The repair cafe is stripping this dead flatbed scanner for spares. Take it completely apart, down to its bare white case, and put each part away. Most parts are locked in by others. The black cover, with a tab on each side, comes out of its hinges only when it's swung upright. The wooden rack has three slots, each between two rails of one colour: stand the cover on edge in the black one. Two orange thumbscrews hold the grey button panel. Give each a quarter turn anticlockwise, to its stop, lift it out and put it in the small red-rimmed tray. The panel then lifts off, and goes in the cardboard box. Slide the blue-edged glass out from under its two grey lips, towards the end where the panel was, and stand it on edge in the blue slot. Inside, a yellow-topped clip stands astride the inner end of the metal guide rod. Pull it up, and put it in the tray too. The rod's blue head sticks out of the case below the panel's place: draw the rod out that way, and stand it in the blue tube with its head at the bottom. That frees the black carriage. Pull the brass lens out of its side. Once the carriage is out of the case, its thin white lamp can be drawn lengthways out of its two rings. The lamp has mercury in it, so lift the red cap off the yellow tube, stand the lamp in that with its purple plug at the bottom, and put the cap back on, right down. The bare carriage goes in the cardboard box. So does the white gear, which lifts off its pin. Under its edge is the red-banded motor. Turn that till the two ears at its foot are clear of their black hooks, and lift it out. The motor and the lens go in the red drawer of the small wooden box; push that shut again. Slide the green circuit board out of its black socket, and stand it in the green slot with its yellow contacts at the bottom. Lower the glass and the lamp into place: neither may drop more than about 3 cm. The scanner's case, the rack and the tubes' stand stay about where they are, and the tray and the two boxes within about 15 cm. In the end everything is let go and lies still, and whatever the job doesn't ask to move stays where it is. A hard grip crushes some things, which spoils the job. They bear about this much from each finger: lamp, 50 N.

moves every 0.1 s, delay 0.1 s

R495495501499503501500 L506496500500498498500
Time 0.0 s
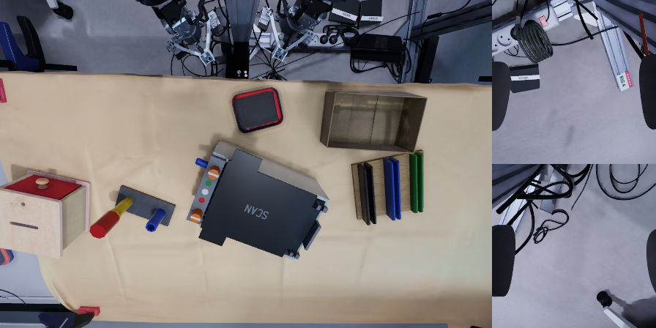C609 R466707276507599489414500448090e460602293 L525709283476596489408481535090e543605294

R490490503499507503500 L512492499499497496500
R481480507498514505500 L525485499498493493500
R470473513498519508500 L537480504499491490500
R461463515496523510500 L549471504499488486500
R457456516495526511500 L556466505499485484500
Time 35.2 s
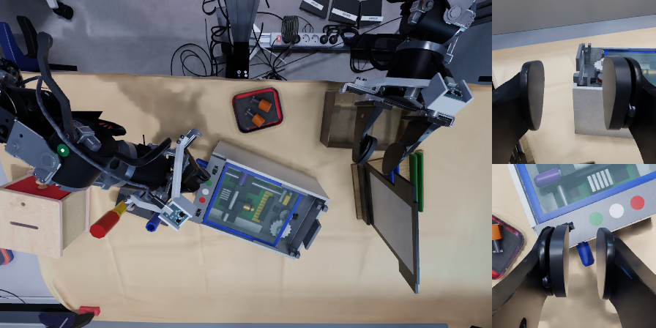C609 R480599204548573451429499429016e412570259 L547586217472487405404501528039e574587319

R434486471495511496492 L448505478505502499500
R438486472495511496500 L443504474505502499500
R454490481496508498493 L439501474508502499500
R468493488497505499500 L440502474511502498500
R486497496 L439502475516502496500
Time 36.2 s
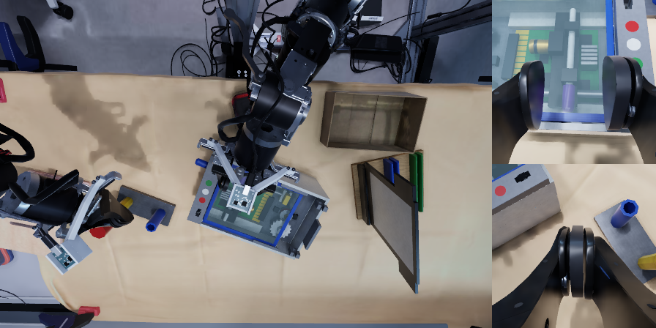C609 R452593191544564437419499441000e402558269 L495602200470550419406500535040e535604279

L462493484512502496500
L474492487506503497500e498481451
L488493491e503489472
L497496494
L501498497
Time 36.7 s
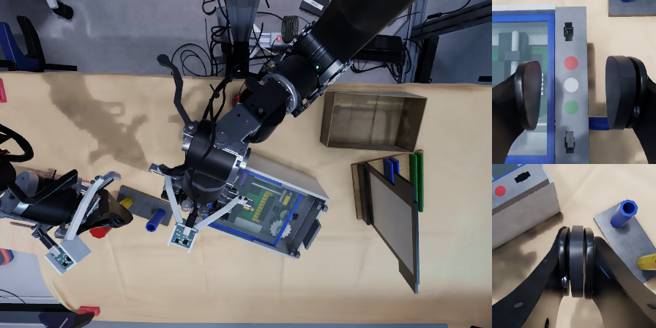C609 R452592191544564437419499441000e402558269 L480601195470564429407498538043e528598257

hold
hold
L500507499
L500513499
L500519500
L500522502e511502501
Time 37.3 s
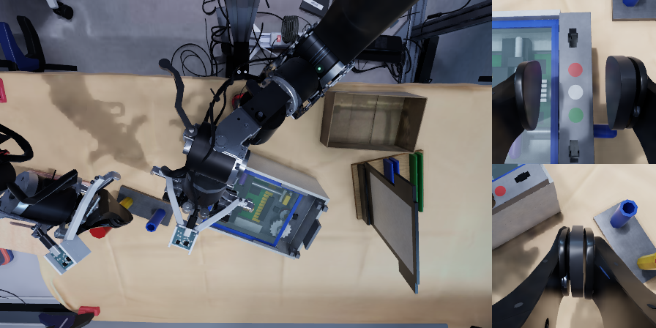C609 R452592191544564437419499441000e402558269 L480602193470563428407499538043e529598257

L501521503e511502499
L503517501
L502509499
L500505501
L499502502501500499460
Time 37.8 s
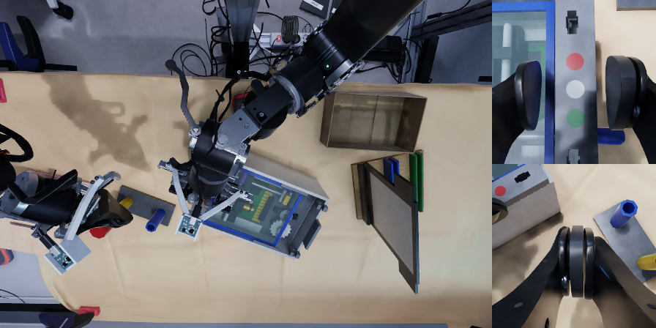C609 R452592191544564437419499441000e402558269 L481609193470563428407499538043e533599258

L499502502501500499460
L499501501501500500471
L501501500501500500472
L501501500500500500472
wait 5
L500494501
L500487501
L509482503501501500490
L518479504500502501490
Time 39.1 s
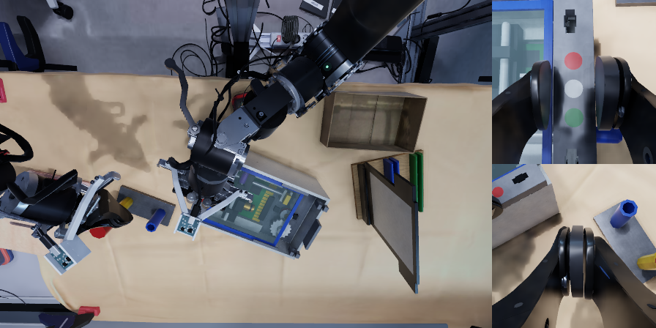C609 R452592191544564437419499441000e402558269 L481608194470565430408500539029e535599258

L540483507498506501490
L558489509497508502490
L571493513496509500490e580498514
L573496518496511498490e586490522
L569489523490516495490
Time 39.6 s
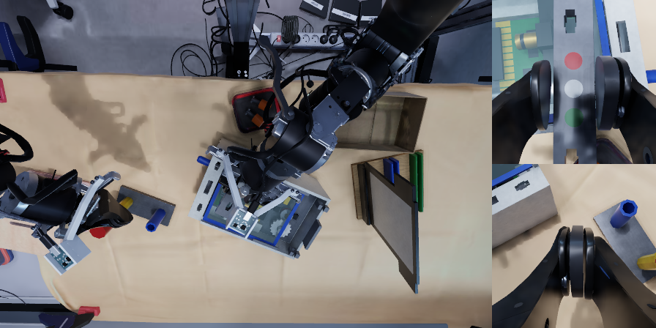C609 R452592191544564437419499441000e402558269 L501602201457563435415497553029e556598261

L566484528486520494490
L561486532488522493490
L561491532491520491490
L563499531499518488490
L565506531506517486490
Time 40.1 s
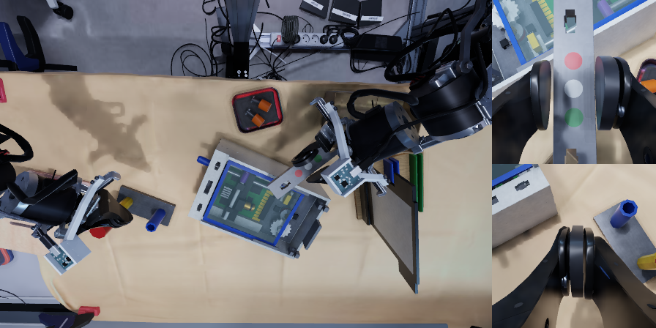C609 R452592191544564437419499441000e402558269 L527595215437554444441513579029e593580279

L569514526513515483490
L572520525519513480490
L562525520518510482490
L552528515515507485490
L528525507509504493490
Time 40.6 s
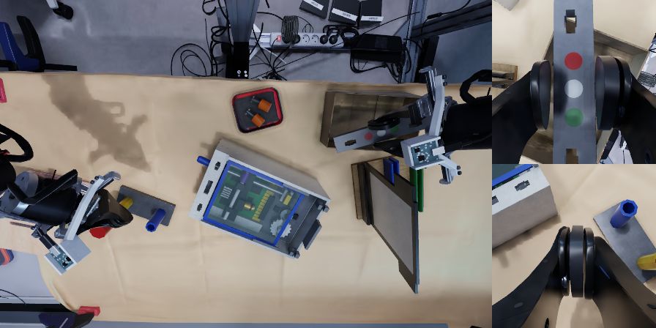C609 R452592191544564437419499441000e402558269 L557604228444580477465503594029e609551287

L509521500502501498490
L497510497
L495504500e500501498
L496500500
L499499498
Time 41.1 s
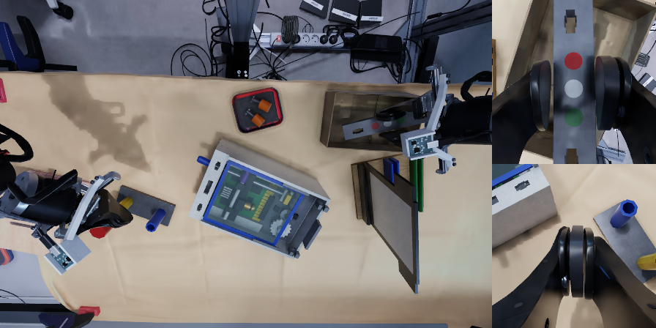C609 R452592191544564437419499441000e402558269 L561612230447583483467498595029e608554287

L500497496
L499497497
L499498498
L499499498
hold
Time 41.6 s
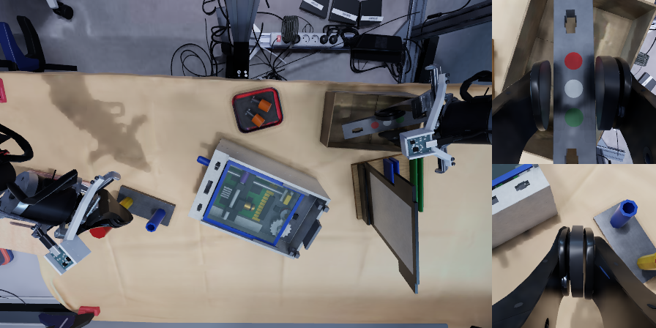C609 R452592191544564437419499441000e402558269 L561612230447583483467499595029e608553287

hold
hold
hold
R508502498501500501500 L502506498
R516504497502501501500 L503513495500502500490
R537508492503501501500 L501522495
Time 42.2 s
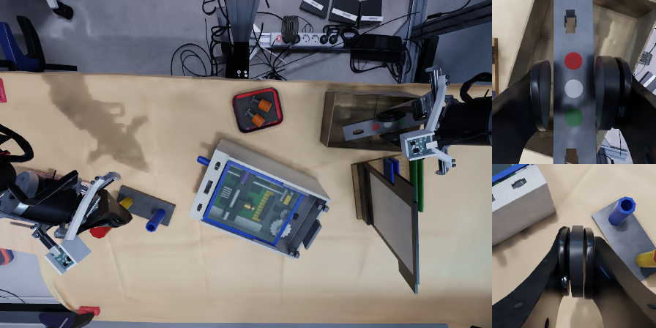C609 R452593190542565437418498443000e404559268 L562613229448584482468500595029e608554287

R555511489504500501500 L498528497
R572512487504499500500 L496530501e494516495
R577511485504500500500 L496531503e495512494
R580512485505499500500 L498526502
R579511485505499500500 L498519498
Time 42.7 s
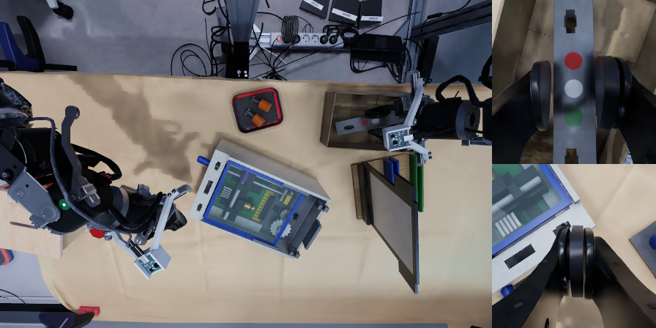C609 R476600185535572441415499448000e419571251 L563626229448584484470500595029e606562285

R578511485505500500500 L497510499
R578512486505500501500 L497504500e502495493
R577512487505501501500e575508472 L498501501e504490493
R578511488506501502500e578503477 L502500501
R575506496508504503500 L503499499
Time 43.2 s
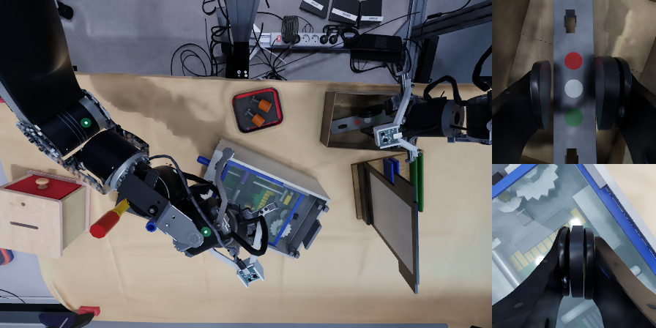C609 R508608177529579446412500452000e448576235 L561630228447583483469500595029e605563283

R571499501508506504500
R548505504504503503500
R526515504 Le503492495
R500515506 Le503491494
R485511510 L502498499
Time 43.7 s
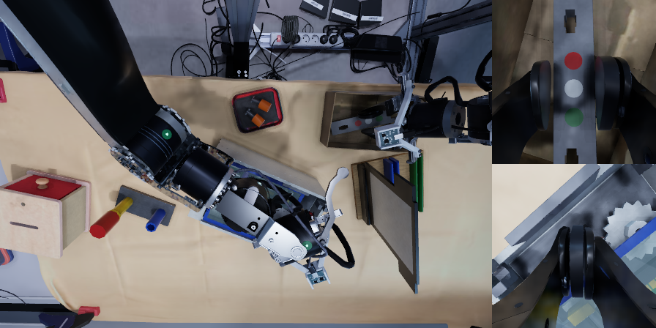C609 R530612176523584450409500458000e472574230 L561630228447583483469499595029e606562283

R479504511 L501498498
R474505511
R474506512
R474507512502501502500
R474508512503501502500
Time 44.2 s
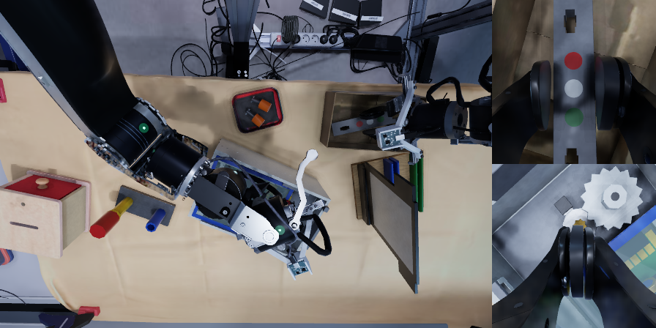C609 R522611180525583449410500457000e464577232 L562630228447583483469500595029e606561282

R473508513503501502500 Le502494495
R474509512503501502500e481511512 Le502493494
R477509512503501502500e484511513
R487503510504501501500 L501499498
R494495507504501501500
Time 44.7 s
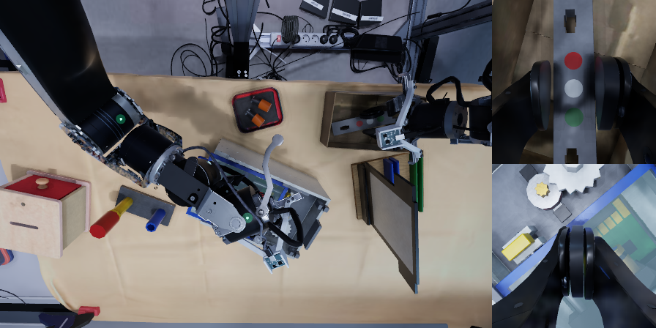C609 R513611183524583449410499457000e455580235 L562630228447583483469500595029e607559281

R490484506493496504514 L500501502
R485474506482491507507
R471482511471485512509
R461493515465482515500
R454504521464481516511e442514551
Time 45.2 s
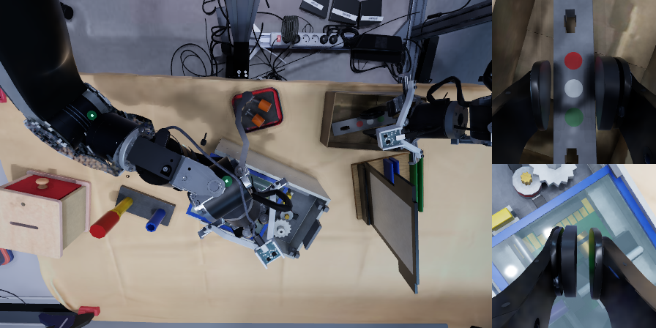C609 R505602186524567429418475449009e444579239 L562629228447583483469500595029e607559281

R453508524465481517508e443511561 Le501495495
R453510526467483516512 Le501495495
R452509525467483517508 L501499498
R452509525466481520511
R451511526467482522507e467482547
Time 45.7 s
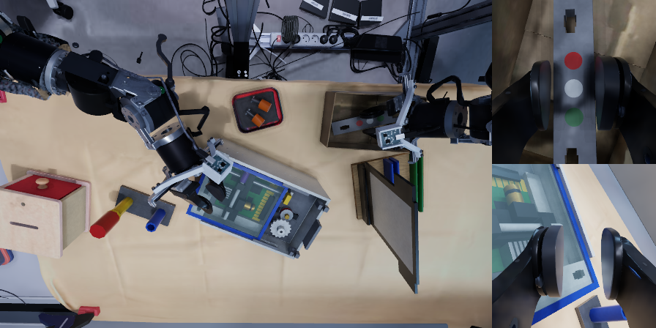C609 R486599194541516410447424462026e418579262 L562630228447583483469500595029e607558280

R453513530470481526507e474482543
R453514533473482528500
R463523528481485526500
R472528521486488523500
R488526509493494513500e506512514
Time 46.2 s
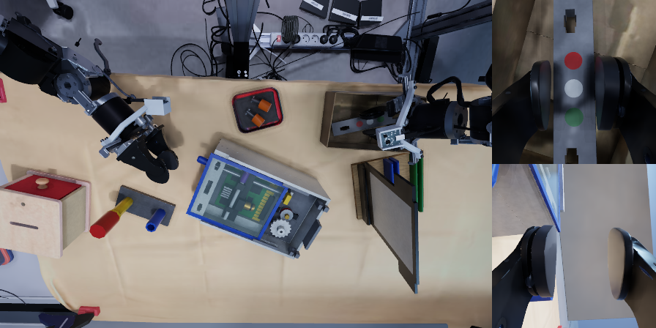C609 R467605208567498426493400497034e407570276 L562629228447583483469500595029e607557279

R498521501499500503500
R505511499 Le501496496
R505504500 Le501496496
R502500500 L501498499
hold
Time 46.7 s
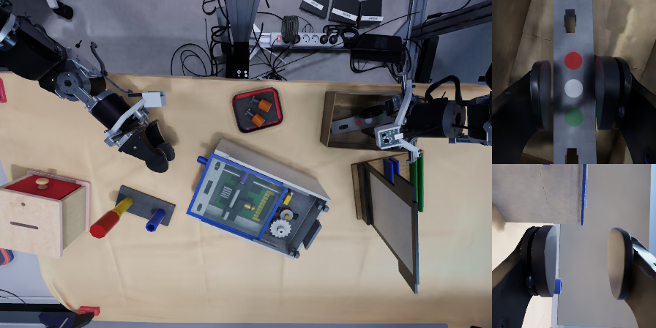C609 R465612209569501428501400500034e409574279 L561630228447583483469499595029e607557279

hold
hold
hold
hold
hold
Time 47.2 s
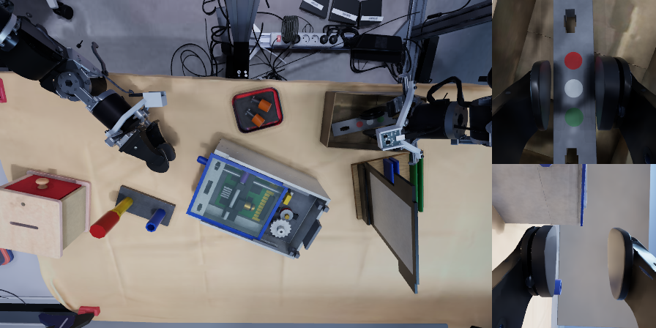C609 R465612209569500428500400500034e409574279 L562629228447583483469500595029e607556279

hold
hold
R505500495 L499500500500501500514
R510500491 L500500500500501500508
R517500485500499500490 L500500500500501500506
R520498480499500500490e516519497
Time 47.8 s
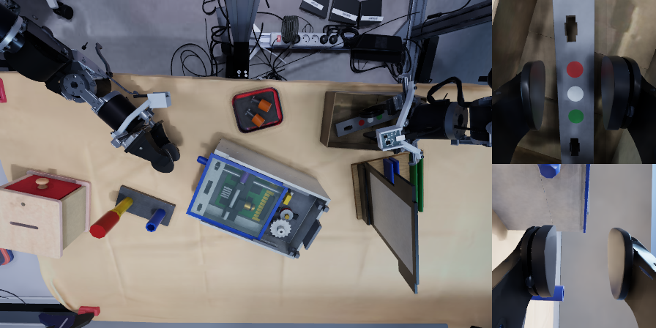C609 R468613208570501428500400499033e410576278 L562629228447583483469500595037e607556279

R521497479499500500487e518521497 L499493500
R520496480499501498493 L500485500
R516501488 L491475497496495506500
R511499490 L484470495493490512500
R507498492 L472483493488484520500
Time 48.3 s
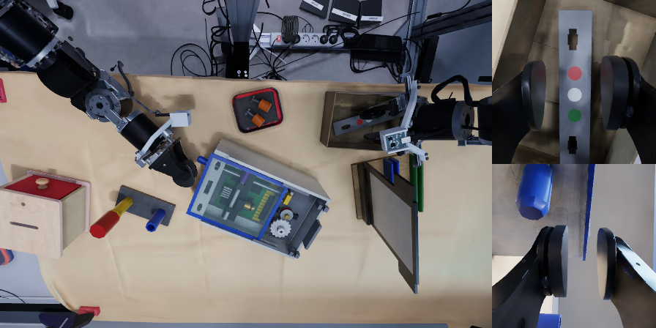C609 R476612200569500428500400499019e417583276 L559623227443579478465501594037e608554280

R505500494e508508501 L466501495486481524500
R503500496e508508504 L461501497484484523500
R501499498 L458493498482486520500
R501503501501500500481 L466467492478493510500
R500502501500499500481 L475451490478498499500
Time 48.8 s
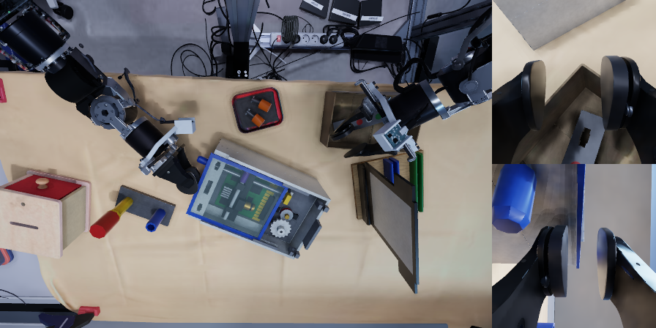C609 R478611197569499428500400501014e419585276 L544614218434542437437515576037e607557282

R500501500500500500492 L484443486478500494500
L490443482479499493500
L494457485484499495500
Re505505506 L496469490489500497500
R494500503e502503509 L499486495495500498500
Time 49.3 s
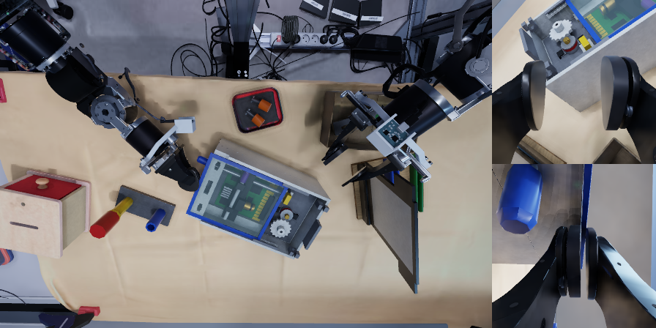C609 R478612197570500428500400501003e419585276 L537592213437525426438541567037e608556282

R488500505 L500493497497500499500
R482500508 L501498499
R479500509
R478500508
R480500507e496498513
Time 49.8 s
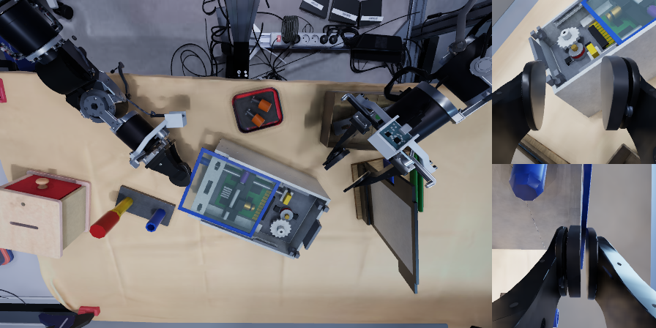C609 R473612200570499428499400500003e418585280 L537590212438524426439544566037e608556282

R487500504e500501510
R493500502
R498500501500500500514
R499499500500500500514
R499499500500500500511
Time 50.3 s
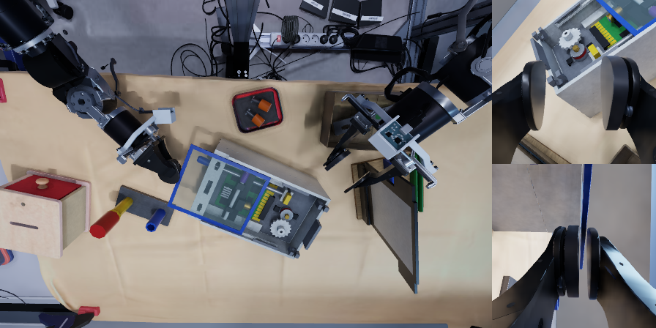C609 R469612202569500428500400500010e417584282 L537589212438523425439545565037e608556282

hold
hold
hold
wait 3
R505500499
R510500498
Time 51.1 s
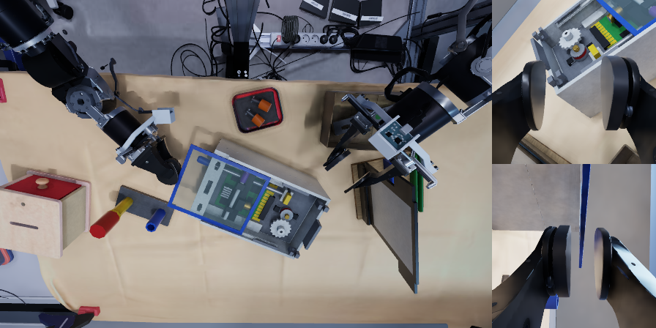C609 R469612202569500428500400500015e417584283 L537589212438523425439545565037e608556282

R514500497
R516499496
R511499497e509508501
R506498499e506506502
R501498499499500499484
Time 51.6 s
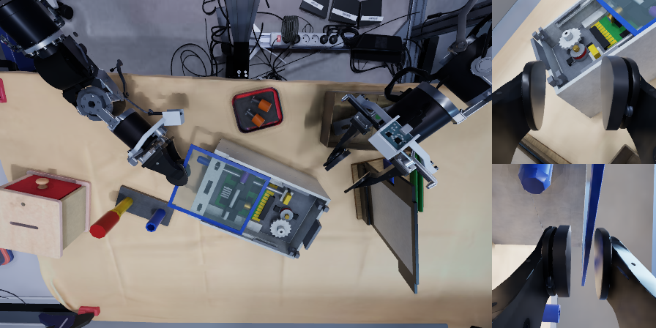C609 R473612201569500428500400500015e419586282 L537589212438523425439545565037e608556282

R501501501500499500484
R501501500500500500495
hold
hold
hold
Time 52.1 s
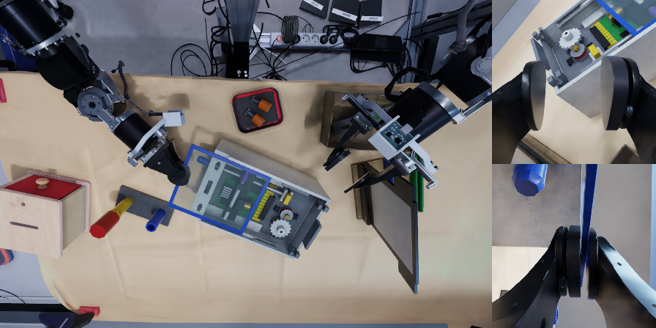C609 R473612201570500428500400500003e420587283 L537589212438523425439545565037e608556282

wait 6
R500494500 L498499499495503497500
R500489500 L497497498490505494500
R502480499500498500498 L495496497482509490500
R503472497499496500498 L493494495475512487500
R512462492498487499498 L492494494473513486500
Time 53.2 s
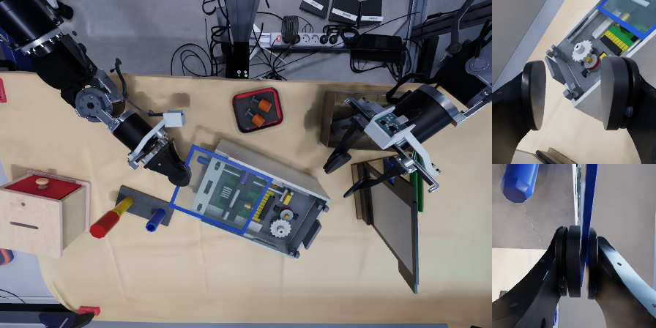C609 R474610201570503429501400497003e419585282 L536587211433516428451564559037e607556282

R520456486497480498498 L492494495473513486500
R520452479496479499498 L492494494473513486500
R520452478496479499498 L492494494473513486500
R520454479497479499498 L492493493472513486500
R521454479497480499498 L492492493472513486500
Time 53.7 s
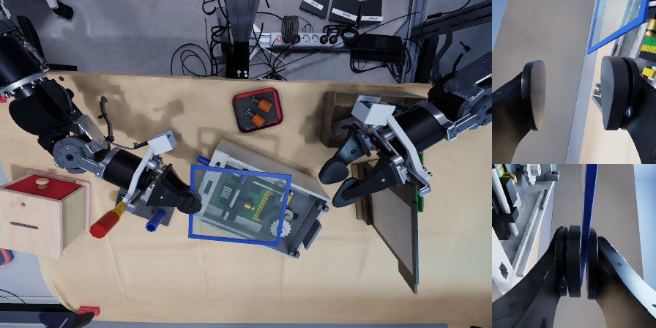C609 R483593196590503456502400497003e417580268 L531583210419503441484595528037e606560279

R517461482497485498498 L494493494479510489500
R514468487497489497498 L496493494484507493500
R507482493499494498498 L498496496491504497500
R504491497 L499499496497501499500
R501495499 L500500498
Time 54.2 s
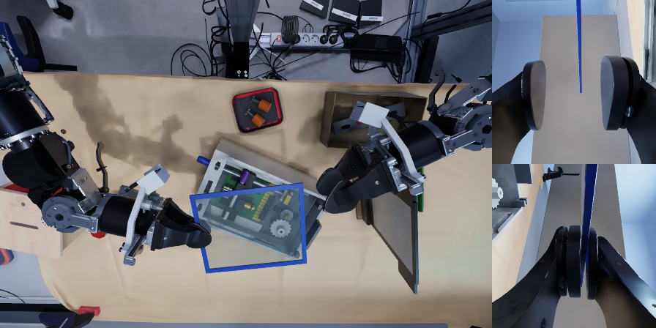C609 R489581190597502474502400500003e420576254 L529581208412501452500600501037e605563275

R501496500
R501495500
R502495500
R501496500
R501497501
